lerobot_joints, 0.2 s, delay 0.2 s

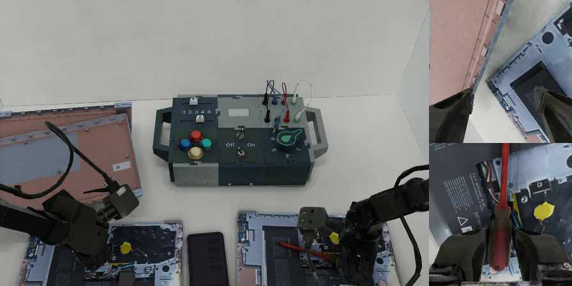R joints 10 7 60 -5 21 -53, 211 -258 42, 1 1 -100, 93 -37 1, 27. L joints -30 10 59 86 38 -57, 298 275 85, 51 40 -76, -59 -48 -65, 67. Camera -106 23 827, 62 -4 -78, -7 -100 0
{"right_j1.pos": 10.4, "right_j2.pos": 7.3, "right_j3.pos": 60.1, "right_j4.pos": -5.0, "right_j5.pos": 21.4, "right_j6.pos": -53.1, "right_grip.pos": 40, "left_j1.pos": -29.8, "left_j2.pos": 9.6, "left_j3.pos": 58.7, "left_j4.pos": 85.6, "left_j5.pos": 38.0, "left_j6.pos": -57.1, "left_grip.pos": 100}

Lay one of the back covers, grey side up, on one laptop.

{"right_j1.pos": 10.2, "right_j2.pos": 7.5, "right_j3.pos": 60.3, "right_j4.pos": -4.8, "right_j5.pos": 21.6, "right_j6.pos": -53.1, "right_grip.pos": 0, "left_j1.pos": -29.9, "left_j2.pos": 7.2, "left_j3.pos": 59.0, "left_j4.pos": 81.9, "left_j5.pos": 38.3, "left_j6.pos": -53.2, "left_grip.pos": 100}
